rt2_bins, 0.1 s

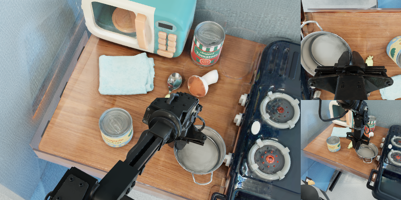R 278 -35 75, -1 0 -100, -5 100 0, 8. Camera -7 -92 853, 40 16 -90, 36 -93 0

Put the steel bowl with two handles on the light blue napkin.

0 129 130 129 128 127 130 255
